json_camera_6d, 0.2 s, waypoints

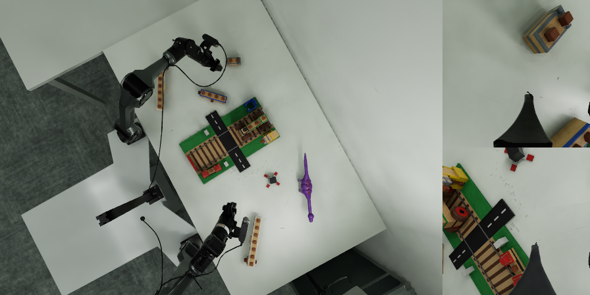R 46 252 1127, 32 -34 88, -13 91 40, 47. L -26 -369 1263, 51 10 85, 68 57 -47, 55. Camera 1331, 0 -4 -100
{"right": {"position": [0.046, 0.252, 1.127], "rotation": [0.939, 0.238, -0.250, -0.125, 0.910, 0.396], "gripper": 0.047}, "left": {"position": [-0.026, -0.369, 1.263], "rotation": [0.528, -0.818, -0.227, 0.676, 0.567, -0.472], "gripper": 0.055}}

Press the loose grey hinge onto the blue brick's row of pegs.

{"right": {"position": [0.046, 0.252, 1.127], "rotation": [0.938, 0.237, -0.251, -0.124, 0.910, 0.395], "gripper": 0.048}, "left": {"position": [-0.013, -0.379, 1.259], "rotation": [0.664, -0.668, -0.337, 0.551, 0.741, -0.384], "gripper": 0.056}}
